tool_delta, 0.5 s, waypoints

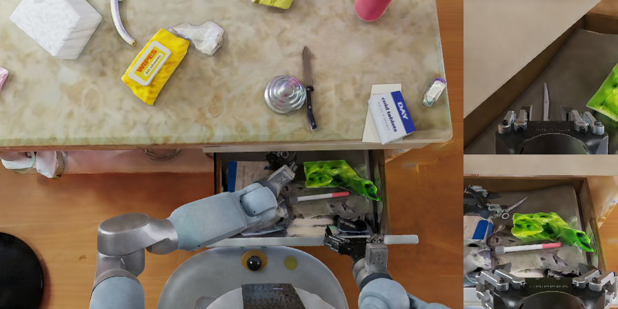R 303 1163 59, -2 82 57, 100 0 3, 104. L 174 1284 293, 37 67 64, 69 26 -67, 46. Camera 1426, 0 98 21, 100 0 0

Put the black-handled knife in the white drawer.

R538507495500500500489 L483499463500499499505
